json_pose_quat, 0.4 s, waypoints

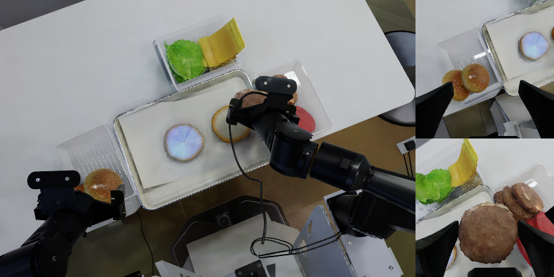R 302 -131 121, 57 -8 -82, -39 -90 -19, 90. L 236 239 167, 39 -13 -91, -31 -95 0, 99. Camera 162 27 756, 17 -6 -98, -34 -94 0
{"right": {"position": [0.302, -0.131, 0.121], "rotation": [0.030, -0.927, 0.222, -0.300], "gripper": 0.090}, "left": {"position": [0.236, 0.239, 0.167], "rotation": [0.035, 0.965, -0.154, 0.209], "gripper": 0.099}}

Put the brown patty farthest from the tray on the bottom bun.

{"right": {"position": [0.300, -0.091, 0.085], "rotation": [-0.003, -0.928, 0.085, -0.364], "gripper": 0.075}, "left": {"gripper": 0.100}}
